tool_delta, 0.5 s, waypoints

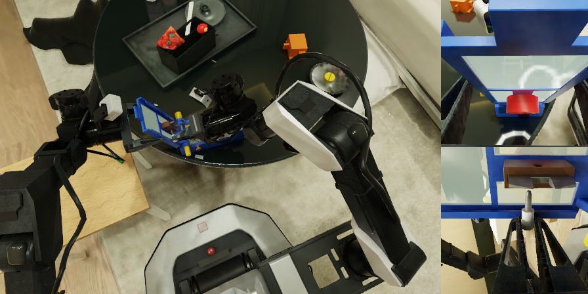R -105 617 244, -92 33 -23, 31 94 11, 9. L -155 586 273, 94 18 27, 28 1 -96, 84. Camera 742, 0 94 34, 100 0 0

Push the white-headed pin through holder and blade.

R509502499498500502491 L500500500500500500487
